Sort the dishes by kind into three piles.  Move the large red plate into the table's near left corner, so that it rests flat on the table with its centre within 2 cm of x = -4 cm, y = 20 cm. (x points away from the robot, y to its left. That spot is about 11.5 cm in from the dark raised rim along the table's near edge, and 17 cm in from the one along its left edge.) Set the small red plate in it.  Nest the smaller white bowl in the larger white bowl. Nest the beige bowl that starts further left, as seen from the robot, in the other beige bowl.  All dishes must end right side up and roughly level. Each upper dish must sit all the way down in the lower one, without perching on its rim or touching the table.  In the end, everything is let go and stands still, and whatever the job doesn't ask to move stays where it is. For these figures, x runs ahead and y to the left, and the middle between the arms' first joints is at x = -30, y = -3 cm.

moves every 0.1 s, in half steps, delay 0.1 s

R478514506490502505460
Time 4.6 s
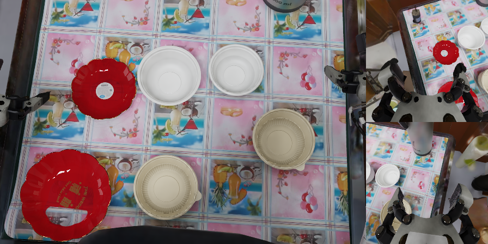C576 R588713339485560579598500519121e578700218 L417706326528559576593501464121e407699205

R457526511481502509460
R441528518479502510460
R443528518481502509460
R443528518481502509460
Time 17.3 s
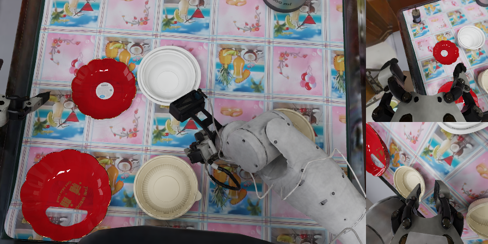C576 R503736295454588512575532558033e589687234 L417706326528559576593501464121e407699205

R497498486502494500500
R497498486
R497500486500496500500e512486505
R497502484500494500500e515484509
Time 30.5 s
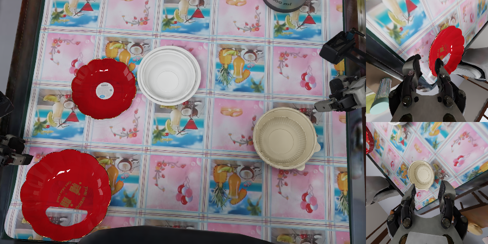C576 R572717317448585508569536562059e612657234 L411740291562579499566448447033e370667217

L524546476e500502496
L517528485e494492502
L503514490498502500468
L500506498500500500468
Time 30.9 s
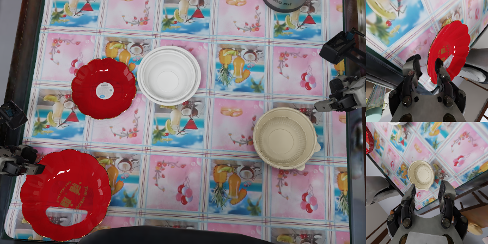C576 R572717317448585508569536562059e612657234 L415747287562578498566447447026e371669216

L500504498500500500481
hold
L524476496
L546448495
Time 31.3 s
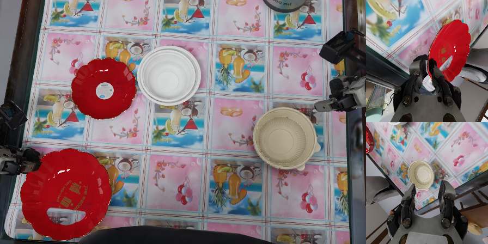C576 R572717317448585508569536562059e612657234 L416747287562578499566447447002e370668216

L534460496
L510488495
hold
hold
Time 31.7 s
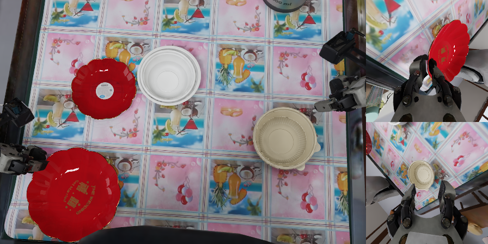C576 R572717317448585508569536562059e612657234 L421741287562578498565447447002e369666215

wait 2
L500506500498490500499
L500510498498480498499
L500524496500486498499
L500538494
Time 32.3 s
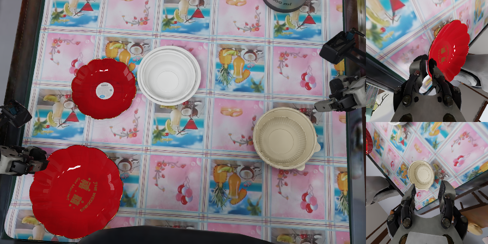C576 R572717317448585508569536562059e612657234 L421743287563578503569446452002e369666213

L502530498
L504516500
L502504504500500500521
L502502502500500500521
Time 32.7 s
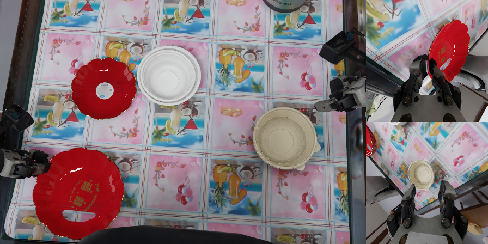C576 R572717317448585508569536562059e612657234 L421747287563578504570446453005e370668212

L500498500500500500517
L498496500500500500505
L483470511
L469444520
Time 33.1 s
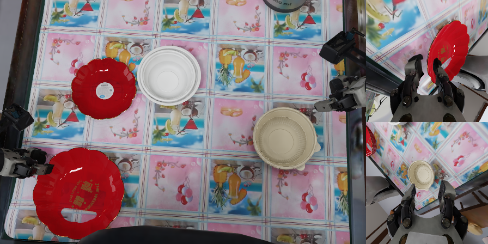C576 R572717317448585508569536562059e612657234 L420746287563578503570445454024e370667213

L462430529
L464430529
L477460518
L491488509
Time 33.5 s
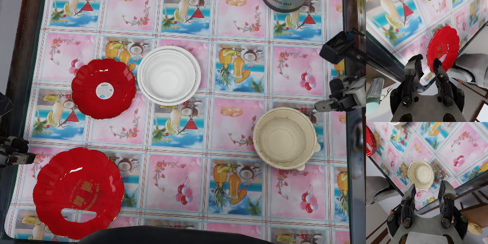C576 R572717317448585508569536562059e612657234 L414734291563578503570446453024e367661215

hold
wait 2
L508508528500486498500
L518514555498470496500
L523516567500466494500
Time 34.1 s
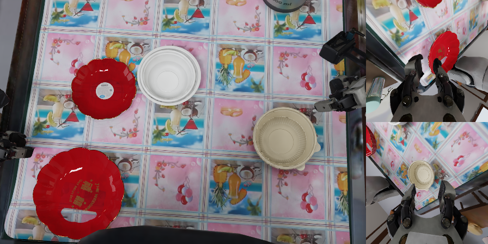C576 R572717317448585508569536562059e612657234 L413733294562578506572446456024e367662215

L523516567500466496500
L521518567500466496500
L523516567500466494500
L521516565500464494500
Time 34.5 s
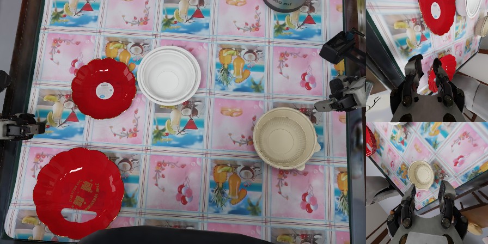C576 R572717317448585508569536562059e612657234 L418737309561576523579443479024e372670219

L523516565500466496500
L520516559500470496500
L518512551500474496500
L513510541500478498500
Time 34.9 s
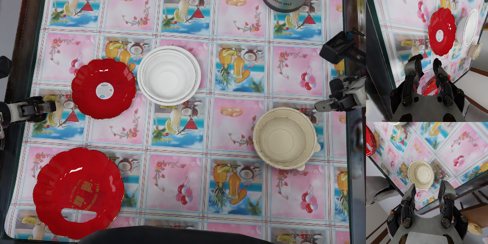C576 R572717317448585508569536562059e612657234 L422741322556574537580440499024e378676222

L510504523500488498500
L507504520500492498500
L506506522500490498500
L508506522500490498500
